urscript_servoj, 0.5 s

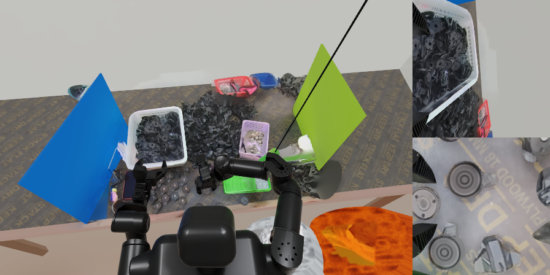R joints -84 -23 101 -92 -161 30 -71, 395 -14 7, 1 0 -100, 20 -98 0, 54. L joints 1 8 10 -157 16 76 -3, 480 228 229, 96 -14 -24, -15 -99 0, 94. Camera -84 1 1217, 56 -2 -83, -5 -100 -1
servoj([-1.4698, -0.4020, 1.7673, -1.6020, -2.8103, 0.5281, -1.2444]) # right
rq_move(108) # right
servoj([0.0089, 0.1476, 0.1668, -2.7345, 0.2840, 1.3210, -0.0471]) # left
rq_move(0) # left

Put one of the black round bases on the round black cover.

servoj([-1.4733, -0.4023, 1.7657, -1.6013, -2.8167, 0.5317, -1.2486]) # right
rq_move(180) # right
